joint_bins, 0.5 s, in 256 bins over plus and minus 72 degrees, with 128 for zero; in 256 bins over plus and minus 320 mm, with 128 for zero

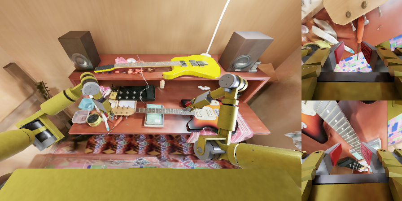R joints -62 114 -88 106 1 -115 -49, 528 -262 147, 29 41 -86, -82 57 0, 48. L joints -131 -74 145 -96 -43 107 -31, 472 305 103, 0 0 -100, -45 -89 0, 42. Torso joints 360. Base. Head 0 49. Camera 62 0 754, 66 0 -75, 0 -100 0

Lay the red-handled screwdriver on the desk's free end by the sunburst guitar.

128 128 128 128 128 128 128 148 130 121 128 130 133 129 127 135 128 128 128 128 128 128
